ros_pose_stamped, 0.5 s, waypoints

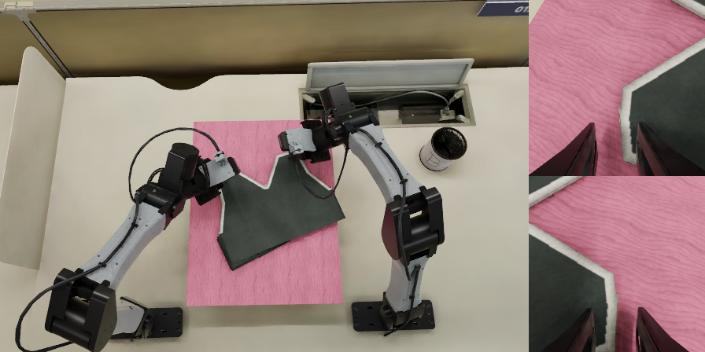R 402 -72 129, 2 66 -75, 95 21 21, 31. L 346 108 133, 46 -49 -74, -86 -46 -23, 31. Camera 9 8 1126, 31 -1 -95, -3 -100 0
right_pose: {position: {x: 0.4024, y: -0.0722, z: 0.1289}, orientation: {x: -0.557, y: -0.752, z: -0.291, w: 0.201}}
right_gripper: {position: 0.0306}
left_pose: {position: {x: 0.3458, y: 0.1078, z: 0.1330}, orientation: {x: 0.781, y: -0.513, z: 0.347, w: 0.083}}
left_gripper: {position: 0.0308}

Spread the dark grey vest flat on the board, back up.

right_pose: {position: {x: 0.4012, y: -0.0736, z: 0.1263}, orientation: {x: -0.561, y: -0.749, z: -0.288, w: 0.203}}
right_gripper: {position: 0.0295}
left_pose: {position: {x: 0.3454, y: 0.1068, z: 0.1281}, orientation: {x: 0.783, y: -0.515, z: 0.339, w: 0.084}}
left_gripper: {position: 0.0298}
